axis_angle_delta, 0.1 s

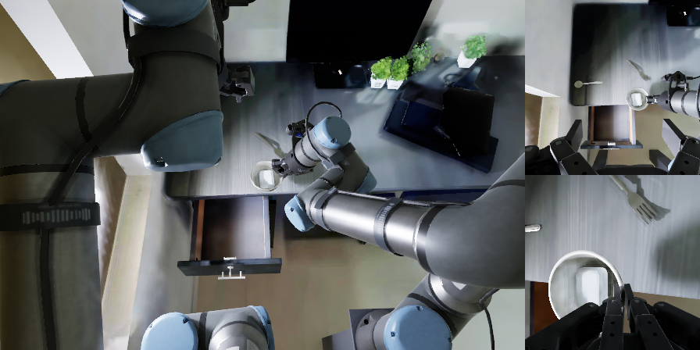R 463 -9 274, 19 32 -93, 6 -95 -31, 7. L 379 141 705, 42 0 -91, 1 -100 0, 87. Camera -32 60 1146, 49 -1 -87, -2 -100 -1

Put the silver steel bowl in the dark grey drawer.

right position: -3.7 7.2 0.1; rotation: 0.01 -0.01 -1.00 1.5; gripper: 0.0
left position: 0.0 0.0 0.0; rotation: 0.19 -0.40 -0.90 0.1
